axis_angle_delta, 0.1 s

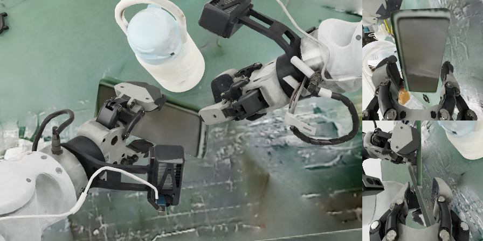R 343 -43 153, -18 87 -45, 68 -22 -70, 40. L 335 50 131, 61 -38 -70, -67 22 -71, 76. Camera 150 -201 850, 24 27 -93, 7 -96 -26

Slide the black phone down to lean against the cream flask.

right position: -0.8 2.4 -1.2; rotation: 0.07 0.89 0.44 0.5; gripper: 3.9
left position: 0.0 0.0 0.0; rotation: 0.06 0.10 -0.99 0.1; gripper: 3.5
